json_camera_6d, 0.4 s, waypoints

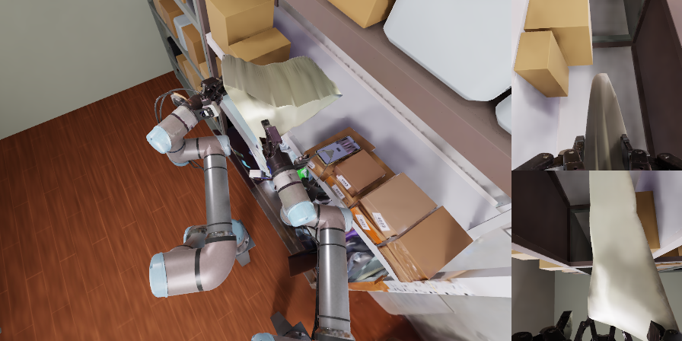R 23 -135 770, -36 -86 36, -8 41 91, 77. L -112 -303 835, 61 -71 36, 5 -42 -91, 41. Camera 1403, 0 -44 -90
{"right": {"position": [0.023, -0.135, 0.770], "rotation": [0.930, -0.296, 0.218, -0.082, 0.412, 0.908], "gripper": 0.077}, "left": {"position": [-0.112, -0.303, 0.835], "rotation": [-0.794, -0.568, 0.217, 0.053, -0.420, -0.906], "gripper": 0.041}}

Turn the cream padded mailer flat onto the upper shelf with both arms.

{"right": {"position": [0.042, -0.090, 0.753], "rotation": [0.930, -0.294, 0.218, -0.083, 0.411, 0.908], "gripper": 0.076}, "left": {"position": [-0.109, -0.303, 0.839], "rotation": [-0.794, -0.567, 0.217, 0.053, -0.421, -0.906], "gripper": 0.001}}
